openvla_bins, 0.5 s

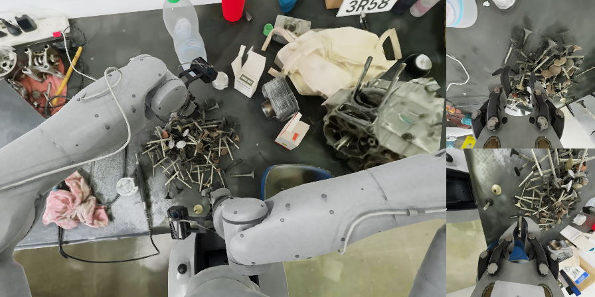R -29 122 608, -29 -6 95, -16 -98 -11, 5. L -90 -116 683, 16 2 99, 72 68 -13, 35. Camera 755, -1 -17 -99

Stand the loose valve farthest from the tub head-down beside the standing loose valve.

151 172 140 83 123 136 0 136 117 144 148 139 168 72
